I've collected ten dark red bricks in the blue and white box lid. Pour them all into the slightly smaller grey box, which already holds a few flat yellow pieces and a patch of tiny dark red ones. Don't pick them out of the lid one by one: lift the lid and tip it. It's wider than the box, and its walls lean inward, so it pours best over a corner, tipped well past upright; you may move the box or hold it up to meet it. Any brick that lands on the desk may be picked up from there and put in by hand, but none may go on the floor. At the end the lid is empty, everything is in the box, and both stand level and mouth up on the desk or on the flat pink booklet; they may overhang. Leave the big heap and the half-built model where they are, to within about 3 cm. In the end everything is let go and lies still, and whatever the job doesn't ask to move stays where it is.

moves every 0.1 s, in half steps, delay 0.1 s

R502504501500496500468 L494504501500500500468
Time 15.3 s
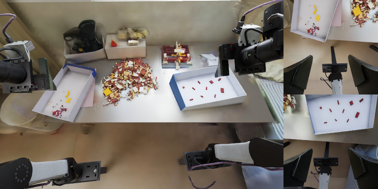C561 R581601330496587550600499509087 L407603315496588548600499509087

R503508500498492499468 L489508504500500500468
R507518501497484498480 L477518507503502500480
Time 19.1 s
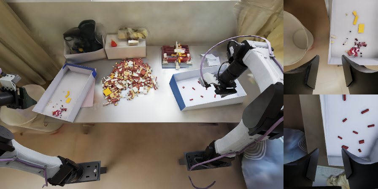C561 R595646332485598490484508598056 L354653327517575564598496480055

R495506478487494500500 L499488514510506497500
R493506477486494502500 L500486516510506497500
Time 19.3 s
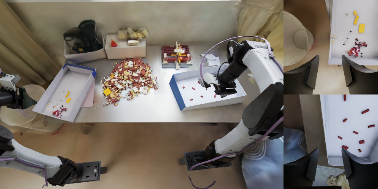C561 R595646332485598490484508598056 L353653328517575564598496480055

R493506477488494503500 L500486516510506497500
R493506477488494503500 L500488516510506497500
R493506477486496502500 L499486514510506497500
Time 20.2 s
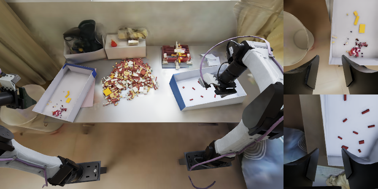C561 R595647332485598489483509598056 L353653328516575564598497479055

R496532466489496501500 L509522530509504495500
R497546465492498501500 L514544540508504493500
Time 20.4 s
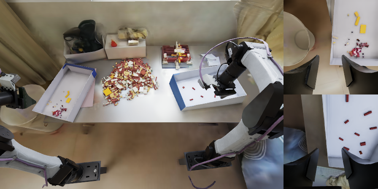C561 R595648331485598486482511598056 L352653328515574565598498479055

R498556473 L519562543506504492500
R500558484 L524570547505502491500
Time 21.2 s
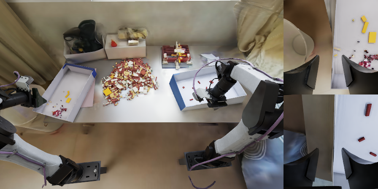C561 R593668324484597481482516597056 L355667337517573566597498478055

R499518504506500499500 L510528516501500493500
R499518502 L510524513501500493500
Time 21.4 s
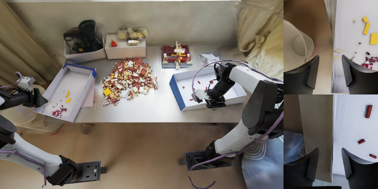C561 R593670324484597483481514597056 L355669338517573567597498478055

R498510499503500500460 L510518510499500494460
R498506499501500498460 L508512509501500496460
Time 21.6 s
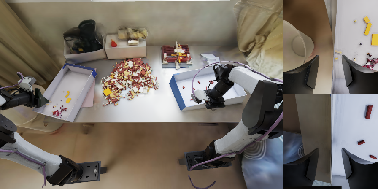C561 R593671324485597484481513597041 L355670338517573567598498478041

R498500499500500500460 L509510507501500496460
R500500497500500500484 L511510506501500496484
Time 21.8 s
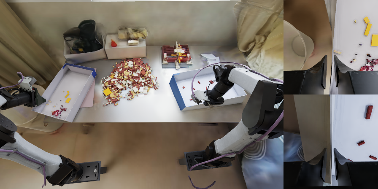C561 R593671325485598484481513597012 L355670338517573567598498478012

R499498494498500499494 L509510505499500494493
R499498494 L506512505
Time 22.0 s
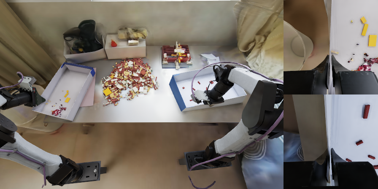C561 R593671325485598485481513597004 L355670338517572567598497478005

R498498493 L505512504
R498498493 L506512505
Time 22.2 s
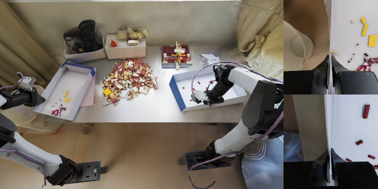C561 R593671325485598484481513597004 L355670338517572567598497479005

R498490493 L506504505
R498480493 L506496505
R498458493 L506470505
R497434495 L505446504
R497412495 L505422504
R498398496 L505404504
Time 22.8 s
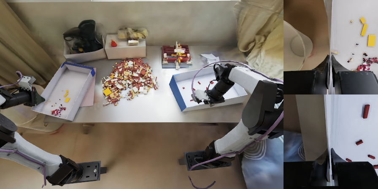C561 R594669325485597483481514597004 L355669338517573566598496479005

R498402493 L510402503
R497410488 L516400502505504497496
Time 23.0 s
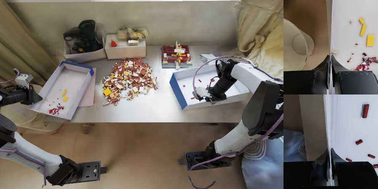C561 R594664326485597483481514597004 L354665339516574565598497480005

R497426485 L520410503507504495496
R496438486 L522420502507504495496
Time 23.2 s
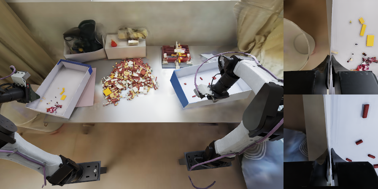C561 R594659326485597483481514597004 L353661339515574565598497480005

R496450489 L520436503508504496496
R498456493 L520444503508504496496
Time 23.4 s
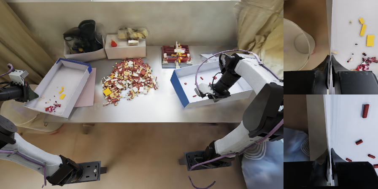C561 R594657325485597482481515597004 L353659339516575565598497480005

R499464494 L518450507508504496496
R498468496 L518452507510504497496
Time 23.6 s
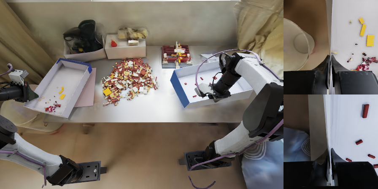C561 R593657325485597481481516597004 L354658338516575564598496480005

R498468499506500499497 L515452507510504497496
R498468499506500499497 L515452507510504497496
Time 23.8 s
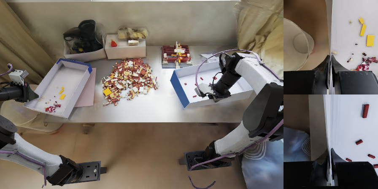C561 R593657325485597481481516597004 L354658338516575564598496480005

R498468499506500499497 L517452508510504497496
R500468497506500499497 L517452508510504497496
R500468497506500499497 L515452507510504497496
R501470498506500499497 L517452508510504497496
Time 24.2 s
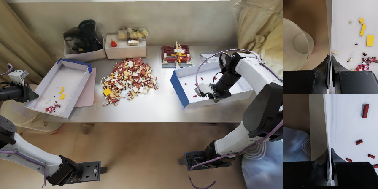C561 R593656324485597481481516597004 L354658338516575564598496480005

R500474500 L517452508510504497496
R502476501 L515452507510504497496
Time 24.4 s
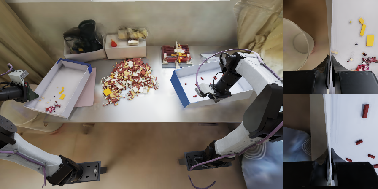C561 R593656324485597481481516597004 L354658338516575564598496480005

R502476501 L517452508510504497496
R502476501506500499497 L517452508510504497496
R502476501506500499497 L517452508510504497496
R502476501 L518452507510504497496
R502476501 L516452505510504497496
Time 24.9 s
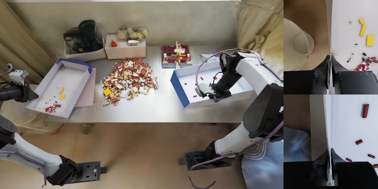C561 R593656324485597481481516597004 L354658338516575564598496480005

R502476501506500499497 L515456507510504497496
R502478501 L515462507508504496496
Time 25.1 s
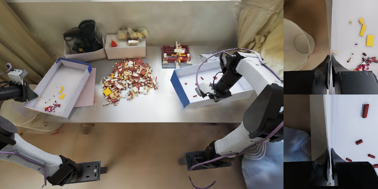C561 R593655324485597482481515597004 L354657338516574565598497480005

R501486498 L514468508508504496496
R500494497 L514466508508504496496
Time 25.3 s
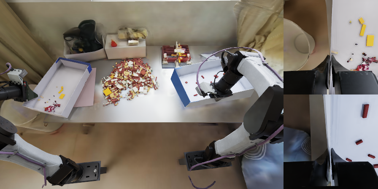C561 R593653325485597483481514597004 L354657338516575565598497480005

R500496497 L514466508508504496496
R500496500 L514466508508504496496
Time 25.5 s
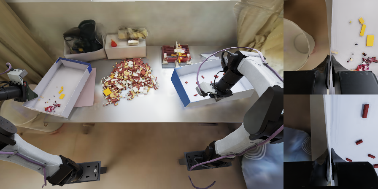C561 R593653324485597483481514597004 L354657338516575564598496480005

R500496500 L513466510508504496496
R500496500 L513466510508504496496
R500496500 L513466510508504496496
R500496500 L513466510510504497496
R500496500 L511466512510504497496
R500496500 L513468510510504497496
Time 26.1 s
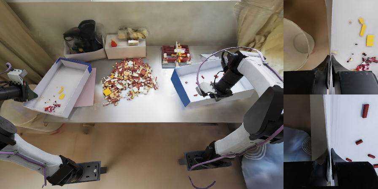C561 R593653324485597483481514597004 L354656338516575564598496480005

L513470510508504496496
L513470510508504496496
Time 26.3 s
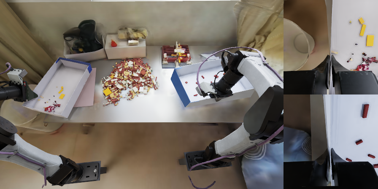C561 R593653324485597483481514597004 L354656338516575565598497480005

L513470510508504496496
L513472510508504496496
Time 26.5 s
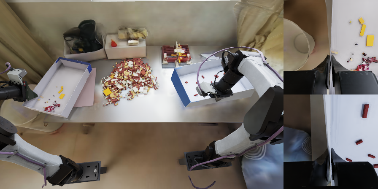C561 R593653324485597483481514597004 L354656338516575565598497480005

L513472510508504496496
L513474510508504496496
L513472510508504496496
L513474510508504496496
L513472510508504496496
L511474512510504497496
L511474512510504497496
L513474510508504496496
